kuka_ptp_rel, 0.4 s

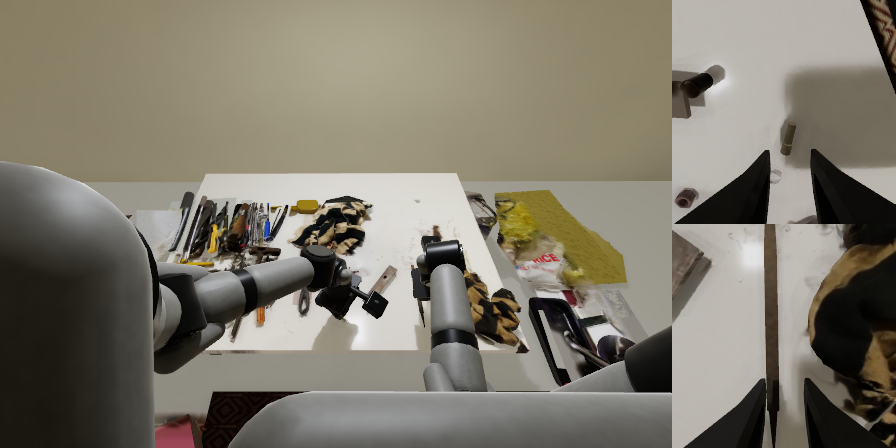R joints 13 -19 3 -97 -43 67 -22, 511 -154 46, 34 -1 -94, 0 -100 1, 24. L joints -29 19 -61 -70 -42 12 -61, 466 55 33, -4 -5 -100, -87 49 1, 26. Torso joints 327. Base. Camera 64 61 738, 70 1 -71, 1 -100 0

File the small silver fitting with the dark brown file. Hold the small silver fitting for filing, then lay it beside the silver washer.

R: PTP_REL {A1 1.21, A2 -0.81, A3 0.05, A4 1.65, A5 0.40, A6 -2.69, A7 1.35}
R: GRIP(23.3)
L: PTP_REL {A1 0.57, A2 -1.34, A3 1.08, A4 3.05, A5 -1.17, A6 -1.58, A7 0.57}
L: GRIP(25.9)
